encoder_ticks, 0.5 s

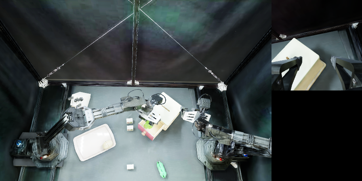R joints -23 -41 63 -55 47 108, 204 -301 166, 74 21 -63, 0 -95 -31, 63. L joints 18 41 -37 -12 74 -32, 136 -92 116, -12 -26 -96, 61 74 -28, 33. Camera -224 14 1255, 44 -2 -90, 1 -100 3
1791,1581,2765,1421,2585,3280,63,2258,2509,1622,1917,2895,1682,33

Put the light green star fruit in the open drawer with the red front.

1791,1581,2765,1421,2585,3280,63,2261,2484,1636,1911,2859,1694,0
